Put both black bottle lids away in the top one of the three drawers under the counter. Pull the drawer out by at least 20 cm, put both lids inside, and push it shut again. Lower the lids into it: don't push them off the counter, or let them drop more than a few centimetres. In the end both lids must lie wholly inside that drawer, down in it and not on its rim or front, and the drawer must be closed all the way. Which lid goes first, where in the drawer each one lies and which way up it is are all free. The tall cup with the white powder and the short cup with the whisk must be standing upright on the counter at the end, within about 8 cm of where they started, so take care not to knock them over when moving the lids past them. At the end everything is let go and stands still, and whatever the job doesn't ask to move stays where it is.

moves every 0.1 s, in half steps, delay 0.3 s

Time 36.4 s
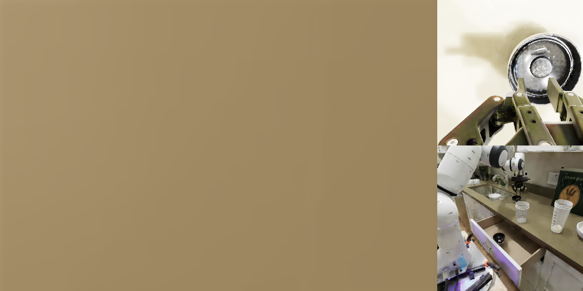C526 R539659636500600499402500521031e478567536

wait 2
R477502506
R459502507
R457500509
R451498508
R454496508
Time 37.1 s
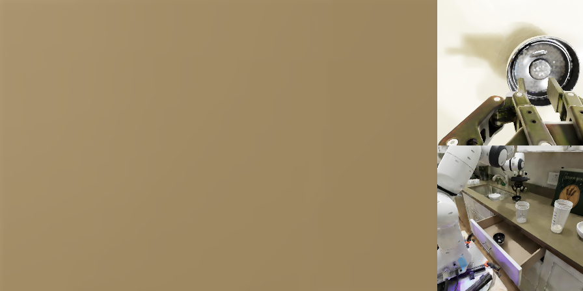C526 R538659636499600499402499520031e477566535

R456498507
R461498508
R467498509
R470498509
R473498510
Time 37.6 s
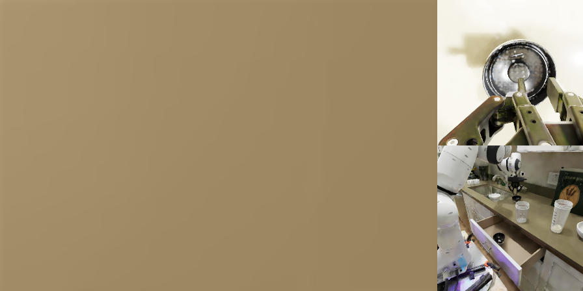C526 R530659636499600499402499519031e475563534

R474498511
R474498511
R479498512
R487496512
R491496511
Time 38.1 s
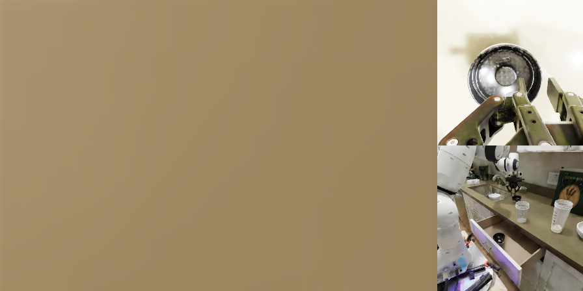C526 R526659635499600499402499519031e473561533

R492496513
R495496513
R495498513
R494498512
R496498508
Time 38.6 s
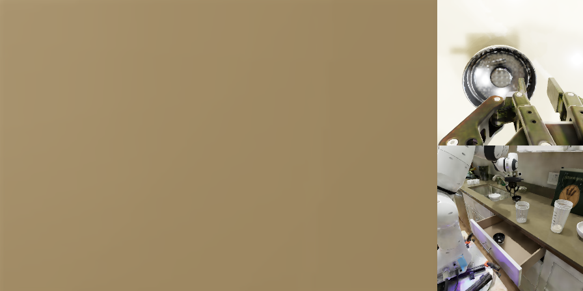C526 R525659636499600499402499520031e473560533

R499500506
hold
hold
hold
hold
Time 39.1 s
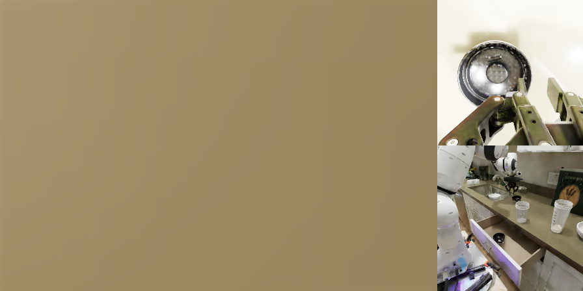C526 R524659637499600500402499521031e472560533

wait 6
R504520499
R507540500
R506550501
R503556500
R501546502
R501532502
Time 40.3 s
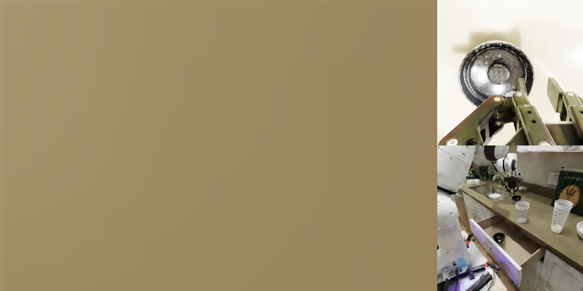C526 R525661637500600500402500521031e473561534

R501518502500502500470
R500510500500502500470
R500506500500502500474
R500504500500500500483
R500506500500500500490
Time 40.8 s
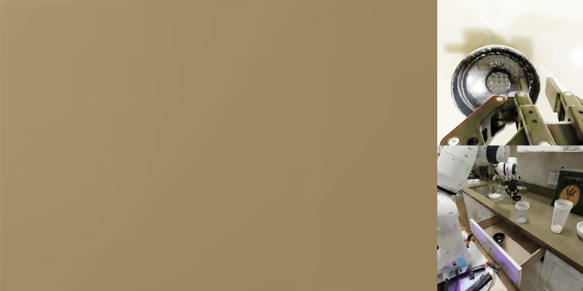C526 R525667637500600500402500521017e475563535

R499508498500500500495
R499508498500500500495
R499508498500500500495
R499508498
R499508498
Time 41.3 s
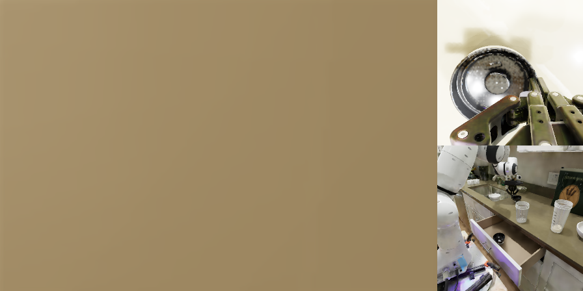C526 R525667637500600500402500521005e474562534

R499508498
R499508498
R489462491
R478418486
R478418486
R477428482
R479452481
R480472480496502505496
R483482483497502507496
R484484484497502507496
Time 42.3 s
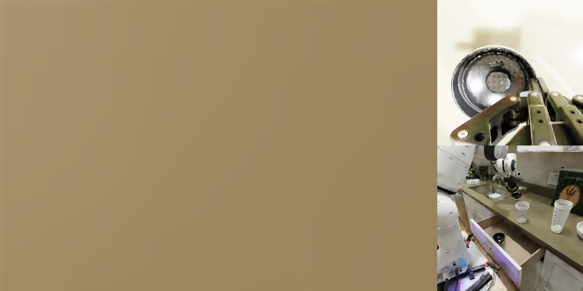C526 R525658638503600501402503521005e472560533

R486482488
R491482491
R494488495
R496494498
hold
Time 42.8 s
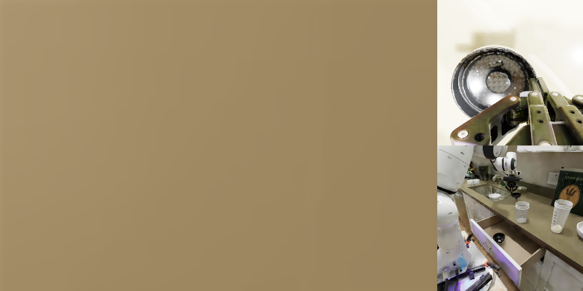C526 R523657636500600500402500522005e471558532

R501504502
R502504503
R504504502
R505502504
R503502505
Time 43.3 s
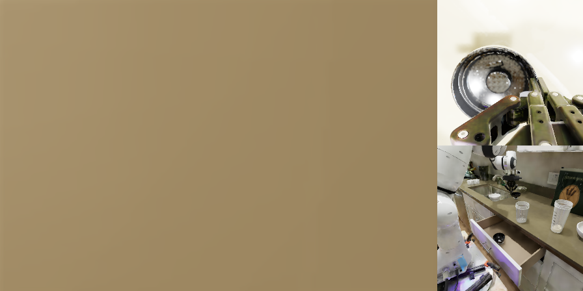C526 R522656635500600499402500522005e471557531

R503502505
R503502505
R503502505
R503502505
R503502505
R503502505
R503502505
R503502505
R503500505
R502500503
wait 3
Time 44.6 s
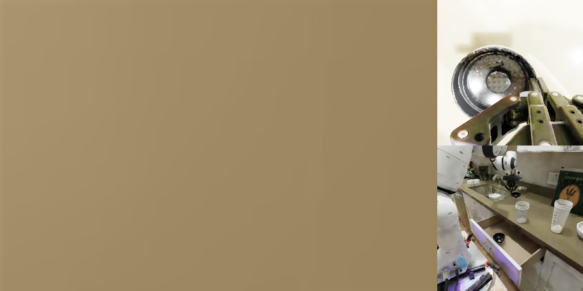C526 R522656635500600500402500521005e471557531

hold
R477498482500502500496
R455498461500506500496
R434496442500510500496
R420490422497512500496
R413484410496514498496
R434484422498512497496
R433486420498514497496
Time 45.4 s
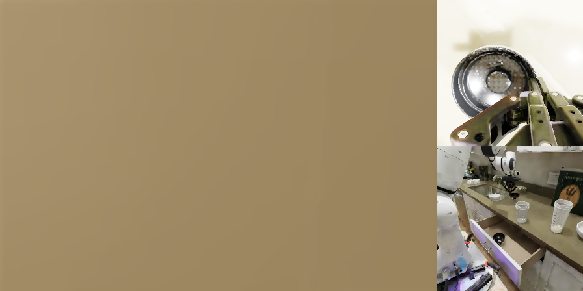C526 R517657633498600500403498523005e468555529

R431490417498516497496
R423492410498516497496
R439492425497514495496
R439492421497514495496
R435490419497516495496
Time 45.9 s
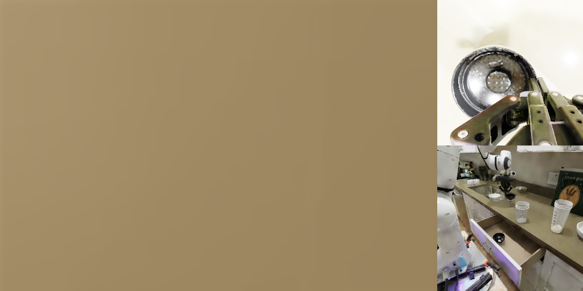C526 R505655623496600500404496527005e459546522

R425492413498516497496
R443492428498514494496
R442492423498514494496
R439492418498514494496
R430492412498516494496
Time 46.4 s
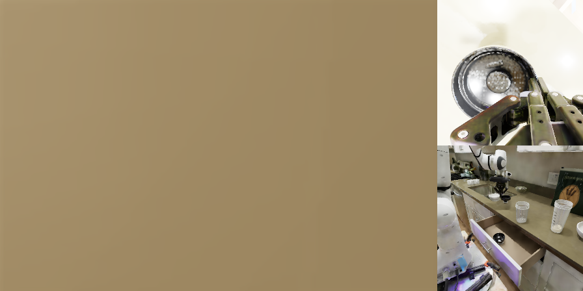C526 R493655613495600498406495532005e448540516

R448492427498512494496
R446492425497512492496
R442492423498512494496
R431494417498512494496
R446494431498508494496
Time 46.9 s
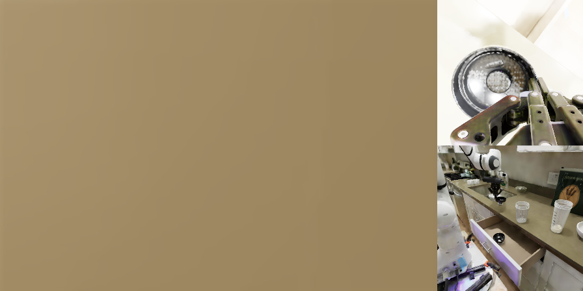C526 R483653604494600498408495539005e435536510

R445498426498510494496
R441504421498512494496
R433510413497514495496
R437530415497514495496
R443546418497516495496
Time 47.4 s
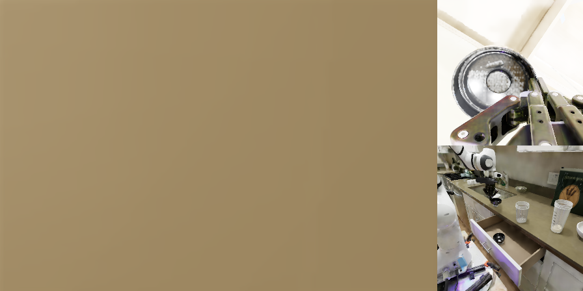C526 R472653594493600497410495544005e422535504

R452560426498520494496
R470578441499520496496
R482590454499520496496
R490598465498518497496
R491574477497514500496
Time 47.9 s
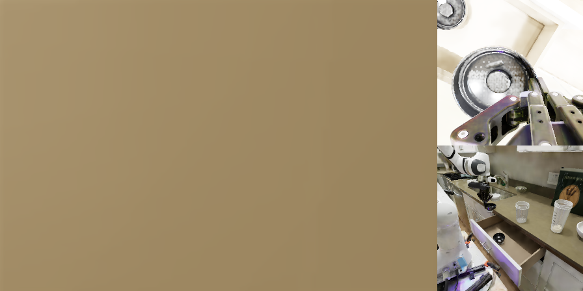C526 R462661583493600496413496550005e414535499

R494578485497514500496
R502584489497514500496
R505598487496514498496
R504580485496512501496
R499584488496510501496
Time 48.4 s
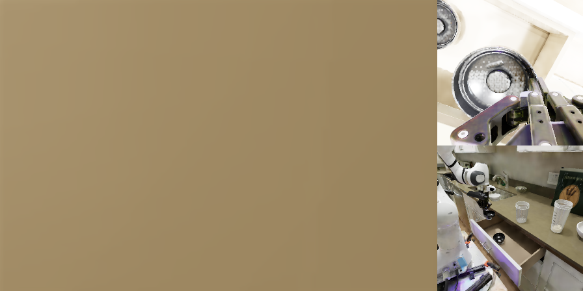C526 R460675580493600497417496556005e421535503

R500588493497508500496
R498576494
R494580495
R494578495
R497564495
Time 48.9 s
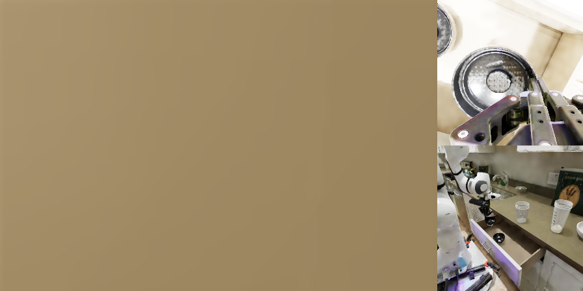C526 R462690579494600496419498559005e436536512

R496558498
R492550503
R492544503
R492538503
R493532500
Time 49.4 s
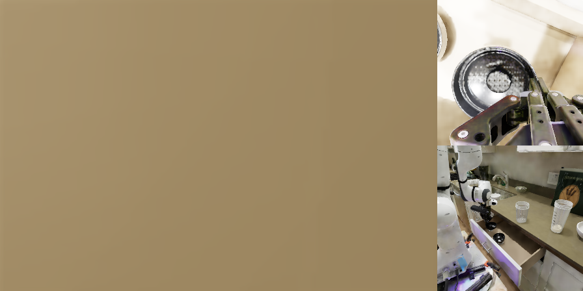C526 R462701578493600496420497560005e450541518

R493526500
R494524499
R494522499
R494522499
R494516499499502498518
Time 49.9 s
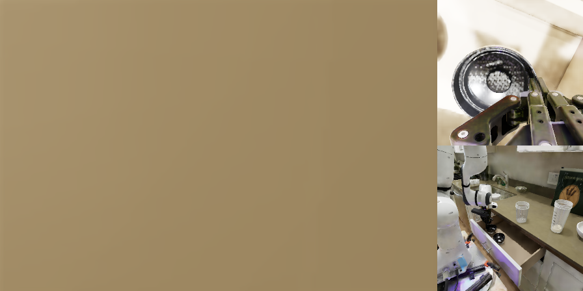C526 R461706578492600496420497560004e456545523

R494510499499502498518
R496506498499502498517
R498504497499502498507
R497504495
R495502496
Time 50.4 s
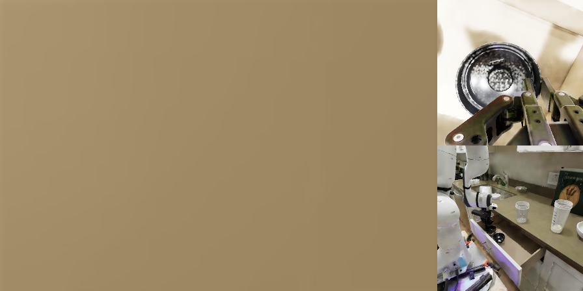C526 R461709579492600496420496560023e457546525

R496502498
hold
hold
hold
hold
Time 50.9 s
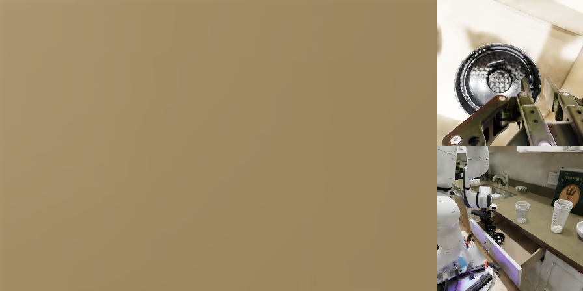C526 R461709578493600495421497561023e457546525

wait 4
R499478498
R499458498
R500428497
R503402493
R496380488487496495500
R490370480473492490500
R467370472461490486500
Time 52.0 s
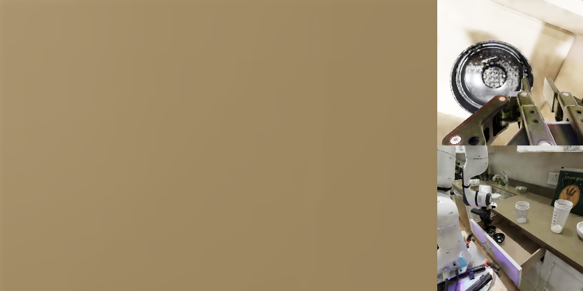C526 R460704581490600497422494562022e453544521

R446374472455490485500
R426404469459492488500
R412434467465496488500
R404458463467498492500
R428476468478500496500
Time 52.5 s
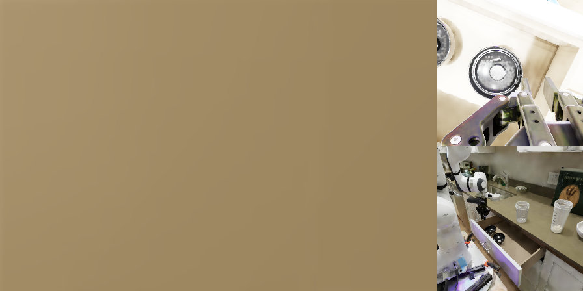C526 R454683579498597477419512557022e435537513

R431484468486506490500
R429488462493510483500
R415488453495512476500
R431488456496510481500
R442504453497510475500
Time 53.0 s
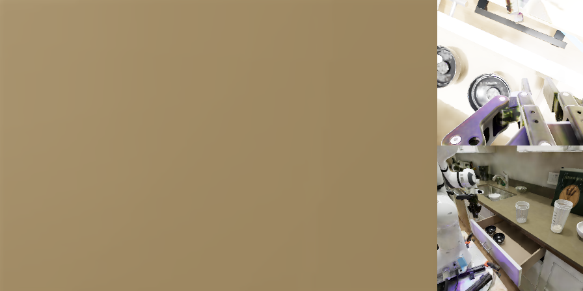C526 R440680575504594466420524555022e426536511

R450520454498512470500
R463538462499512471500
R474550474499510474500
R482558486500510483500
R485562493499512491500
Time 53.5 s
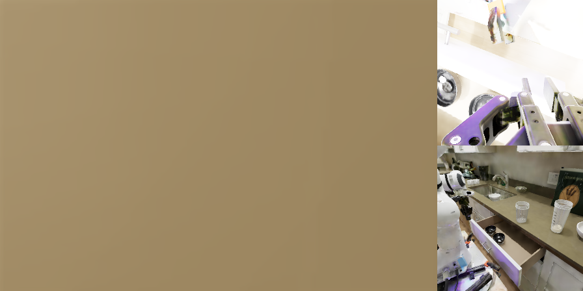C526 R429682568518592465429537560022e422536510

R490570503500514493500
R495574511500514490500
R507560520505514489500
R516542526506512488500
R531520532508510484500
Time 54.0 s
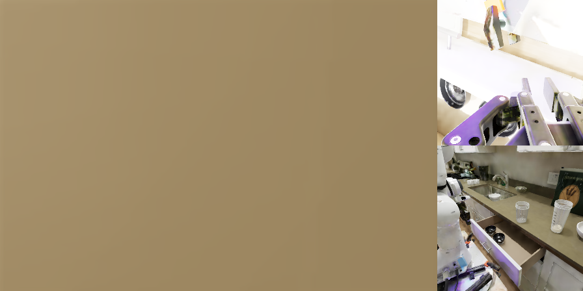C526 R430692567531589467439546564022e433539520

R544504537510508483500
R559496544514506478500
R577492553517506473500
R588488560519506472500
R597488566521506470500
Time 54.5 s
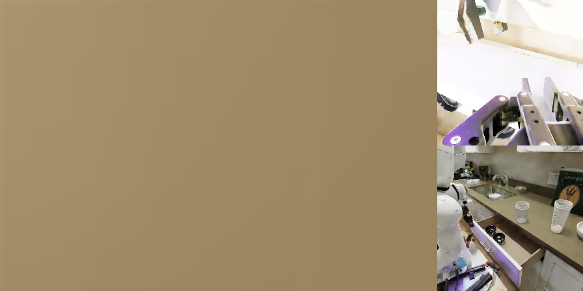C526 R434699571536589471447545571022e443544529

R599488567522506469500
R595488565519506469500
R595486565521508468500
R597486566521508468500
R593486564519508469500
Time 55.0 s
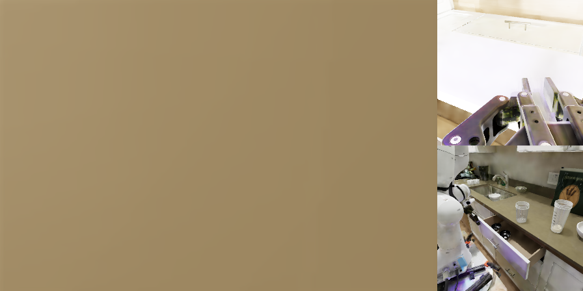C526 R448699581548586482456542579022e445545531

R595486565521508468500
R597486566521510468500
R594486563521510468500
R572486549514508475500e503518525
R563486543507504483500e502514520
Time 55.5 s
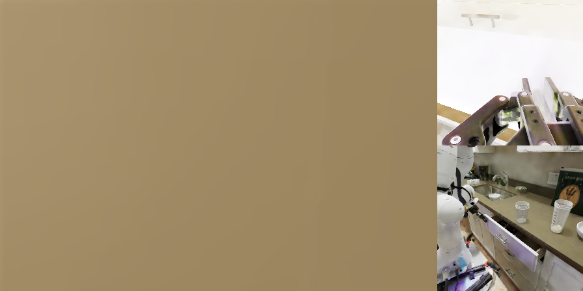C526 R463699590561579492466536587022e448548535

R555486539503502488500
R550486536502502489500
R549486534501502492500
R545488532500502493500
R543488529500502493500
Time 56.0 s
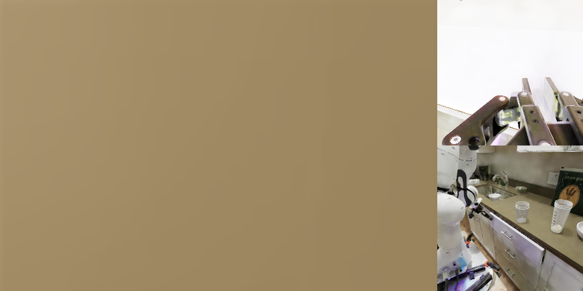C526 R473699596567574495471533590022e449551538

R539488526500500493500
R536488526498500494500
R535488524498500494500
R535488524498500494500
R532486521498498494500
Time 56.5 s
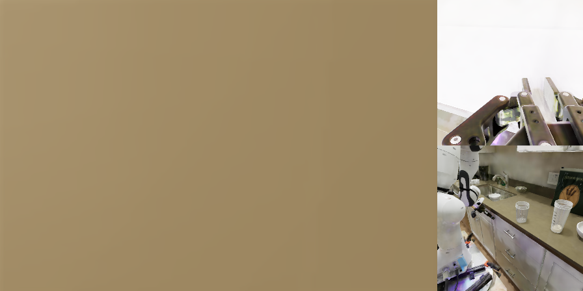C526 R477700599568573495472531591022e451552539

R532486521497498492500
R532486521497498492500
R532486521498498494500
R532486521498500494500
R532486521498500494500
R532486521498500494500
R532486521498500494500
R506478508498500494511
R483470497498500494511
R465464488498500494508
R465464486497500492500
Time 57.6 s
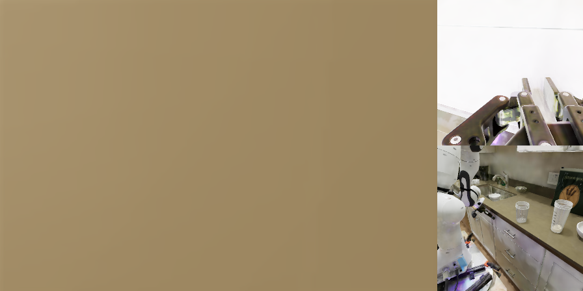C526 R477700600568573495472531591026e450552540

R446440470495502493517
R431416458495504493517
R446422462497504495513
R471434467495500493500
R496454471495500493500
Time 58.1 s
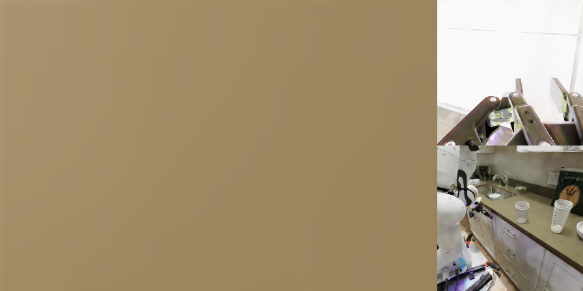C526 R469697599568574496472531591046e448551538

R507470473492502496500
R507480475492502496500
R505484479492502499500
R503484483493502497500
R502486489
